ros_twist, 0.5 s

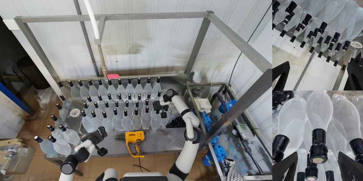R 536 -163 226, 20 3 -98, -12 99 0, 63. L 281 265 377, 78 -1 -63, -34 84 -43, 90. Camera -65 34 1158, 65 -1 -76, -2 -100 0

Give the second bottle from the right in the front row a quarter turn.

right_twist: {linear: {x: 0.001, y: -0.001, z: -0.026}, angular: {x: -0.01, y: 0.00, z: 0.00}}
right_gripper: {position: 0.063}
left_twist: {linear: {x: 0.000, y: 0.000, z: 0.000}, angular: {x: 0.00, y: 0.00, z: 0.00}}
left_gripper: {position: 0.089}
